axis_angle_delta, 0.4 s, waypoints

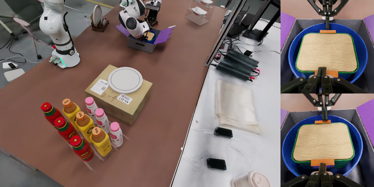R 408 -92 92, -6 70 -71, 100 8 -1, 0. L 399 65 99, 8 -71 -70, -99 -11 0, 0. Camera 846 -1122 841, -22 55 -80, 90 44 6

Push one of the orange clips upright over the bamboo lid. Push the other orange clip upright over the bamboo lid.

right position: -0.1 -0.1 0.7; rotation: 0.43 -0.30 0.85 1.2; gripper: 0.0
left position: -0.7 1.3 -0.2; rotation: 0.41 0.41 -0.82 0.8
